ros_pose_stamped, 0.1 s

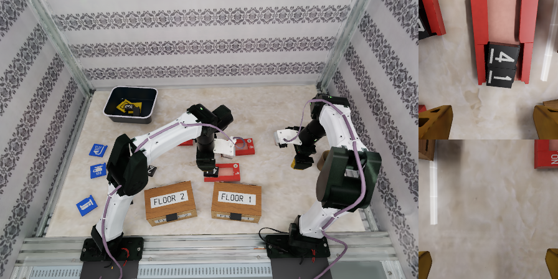R 278 -306 135, -2 32 -95, 100 6 0, 88. L 287 -17 96, 2 -3 -100, -100 3 -3, 62. Camera -167 -41 893, 56 2 -83, -1 -100 -3
right_pose: {position: {x: 0.2776, y: -0.3064, z: 0.1346}, orientation: {x: -0.677, y: -0.717, z: -0.113, w: 0.120}}
right_gripper: {position: 0.0876}
left_pose: {position: {x: 0.2874, y: -0.0167, z: 0.0961}, orientation: {x: 0.696, y: -0.718, z: 0.020, w: 0.002}}
left_gripper: {position: 0.0619}

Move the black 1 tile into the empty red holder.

right_gripper: {position: 0.0878}
left_pose: {position: {x: 0.2785, y: -0.0130, z: 0.0831}, orientation: {x: 0.686, y: -0.727, z: 0.001, w: 0.003}}
left_gripper: {position: 0.0624}
